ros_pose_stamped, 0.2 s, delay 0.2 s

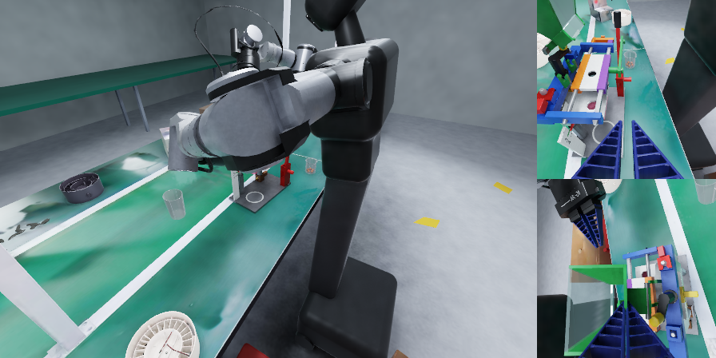R 322 48 345, -36 59 -73, 83 -16 -54, 3. L 220 194 266, -11 -88 -46, -99 11 2, 13. Camera -163 769 644, 41 -72 -56, -87 -50 0
right_pose: {position: {x: 0.3222, y: 0.0481, z: 0.3448}, orientation: {x: -0.762, y: -0.532, z: -0.023, w: 0.369}}
right_gripper: {position: 0.0033}
left_pose: {position: {x: 0.2205, y: 0.1944, z: 0.2656}, orientation: {x: 0.573, y: -0.632, z: 0.341, w: 0.394}}
left_gripper: {position: 0.0134}

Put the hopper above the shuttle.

right_pose: {position: {x: 0.3188, y: 0.0529, z: 0.3237}, orientation: {x: -0.755, y: -0.541, z: -0.014, w: 0.370}}
right_gripper: {position: 0.0000}
left_pose: {position: {x: 0.2205, y: 0.1943, z: 0.2656}, orientation: {x: 0.573, y: -0.632, z: 0.341, w: 0.394}}
left_gripper: {position: 0.0123}
